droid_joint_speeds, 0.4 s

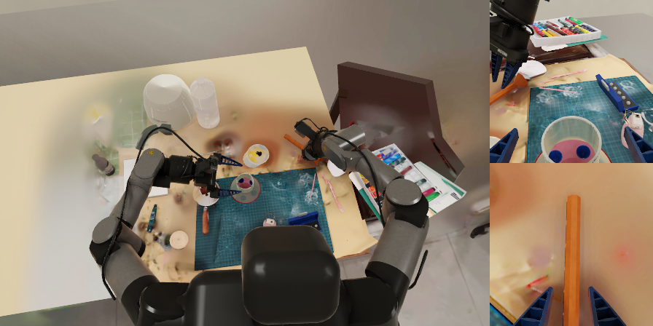R joints -74 -52 79 -61 91 -42 68, 570 -211 60, 39 21 -89, 74 -65 17, 31. L joints -49 46 -44 -60 -37 -74 12, 410 55 178, -7 -97 -24, -100 8 -1, 88. Camera 19 37 1217, 39 -1 -92, -3 -100 -1

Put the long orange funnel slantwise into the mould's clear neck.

[0.05, 0.29, -0.04, 0.46, -0.11, 0.05, -0.22, 0.69, 0.00, 0.00, 0.00, 0.00, 0.00, 0.00, 0.00, 0.13]
